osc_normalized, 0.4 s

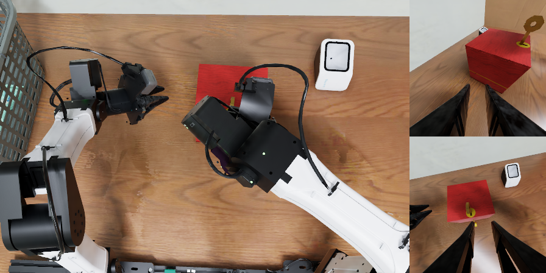R 302 -50 275, 70 -15 -70, -22 -98 -1, 29. L 413 137 151, 38 -82 -42, -91 -42 0, 26. Camera 27 26 893, 35 1 -94, 0 -100 -1

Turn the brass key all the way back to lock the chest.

[-0.055, -0.039, 0.036, 0.000, 0.000, 0.000, 0.33, 0.000, 0.000, 0.000, 0.000, 0.000, 0.000, 0.43]
